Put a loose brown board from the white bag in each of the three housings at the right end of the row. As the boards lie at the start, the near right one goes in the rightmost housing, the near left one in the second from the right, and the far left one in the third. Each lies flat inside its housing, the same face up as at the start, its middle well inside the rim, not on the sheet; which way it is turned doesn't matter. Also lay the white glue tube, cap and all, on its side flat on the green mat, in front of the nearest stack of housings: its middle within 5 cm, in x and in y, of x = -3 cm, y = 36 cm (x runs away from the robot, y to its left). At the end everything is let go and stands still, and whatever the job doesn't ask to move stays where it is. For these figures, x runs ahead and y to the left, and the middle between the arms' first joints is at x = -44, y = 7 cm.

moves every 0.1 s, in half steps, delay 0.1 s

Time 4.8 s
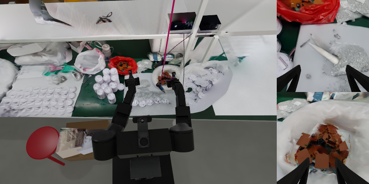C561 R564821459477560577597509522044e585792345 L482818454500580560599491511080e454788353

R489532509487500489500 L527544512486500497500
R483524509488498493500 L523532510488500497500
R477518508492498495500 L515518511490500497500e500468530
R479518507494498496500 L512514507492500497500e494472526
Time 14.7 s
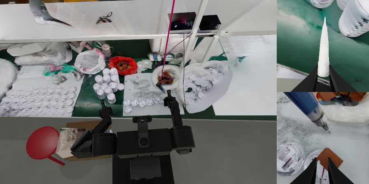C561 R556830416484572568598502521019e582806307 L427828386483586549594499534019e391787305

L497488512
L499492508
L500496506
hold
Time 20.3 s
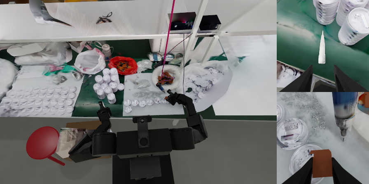C561 R558834418447574541560499580032e607788327 L424819385478575563594498535037e389786299

L500492498
L500492498
L500494498
hold
hold
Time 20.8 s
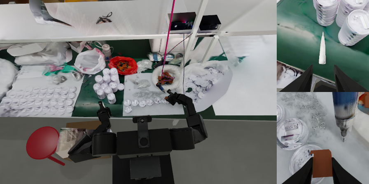C561 R558834418447574541560500580032e606788327 L424818384478574563594499534037e389785299

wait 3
R500490498
R500480498500504500500
R496476494502516500490
R491478487504526500490
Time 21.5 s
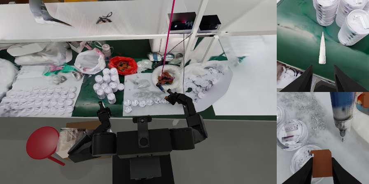C561 R558833418449575542564500577032e606788326 L424818384478574564594499534037e389785299

R480492471502526502490
R480496472502524502490
R489490485504516502490
R493494489504512500490
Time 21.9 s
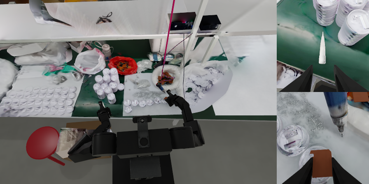C561 R556832415457574552578501563032e601795317 L424818384478574564594499534037e389785299

R499502490502516498490
R493504485500512502490
R495506488
R504504496
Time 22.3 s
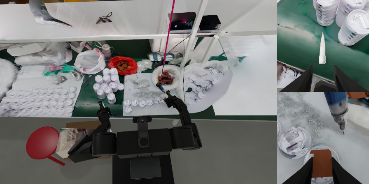C561 R555833413462574555583501556031e598797313 L424818384478574564594499534037e389785299

R508502499
R506504498
R508504497
R506502496
R506502496
R506504496
R506504496
R506502498
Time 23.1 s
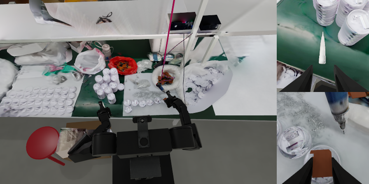C561 R555833413462574555583501556031e598797313 L424818384478574564594499534037e389785299

R506502498
R504500500
hold
R502504500
R504506500
R502508500
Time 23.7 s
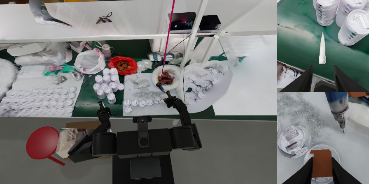C561 R555833413462574556583500556031e598797313 L424818384478574564594499534037e389785299

R502512498
R502512498498502498517
R502512498498502498517
R500508498498500500513
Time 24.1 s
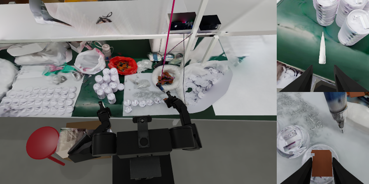C561 R556834414463574556583499555046e598797313 L424818384478574564594499534037e389785299

R498506498
R498506498
R498506498
R500504500
R500490502500502504500
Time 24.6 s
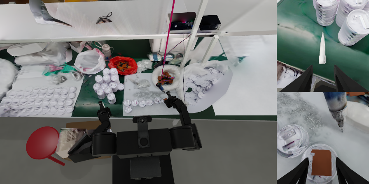C561 R556834414464574556583499555047e598797313 L424818384478574564594499534037e389785299

R502476504500504506500
R508458523501510514500
R511440541503516520500
R518446561504520522500
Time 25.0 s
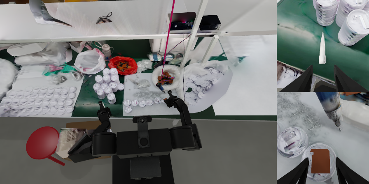C561 R558832414461574555586507551047e598798313 L424818384478574564594499534037e389785299

R514450581508520525500
R512470563505514518500
R512486559503512514500
R511494569501514518500
